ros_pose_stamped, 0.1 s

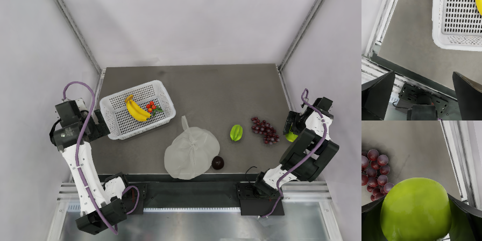R 245 -491 83, 33 -15 -93, -40 -92 1, 70. L 179 389 248, 53 25 -81, 43 -90 0, 87. Camera -163 18 963, 49 3 -87, 0 -100 -3
right_pose: {position: {x: 0.2454, y: -0.4913, z: 0.0827}, orientation: {x: 0.963, y: -0.198, z: 0.178, w: 0.041}}
right_gripper: {position: 0.0704}
left_pose: {position: {x: 0.1785, y: 0.3892, z: 0.2480}, orientation: {x: -0.928, y: -0.209, z: -0.302, w: 0.069}}
left_gripper: {position: 0.0866}

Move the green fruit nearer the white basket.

right_pose: {position: {x: 0.2385, y: -0.4481, z: 0.1179}, orientation: {x: 0.977, y: -0.132, z: 0.169, w: 0.021}}
right_gripper: {position: 0.0300}
left_pose: {position: {x: 0.1783, y: 0.3891, z: 0.2479}, orientation: {x: -0.928, y: -0.209, z: -0.302, w: 0.069}}
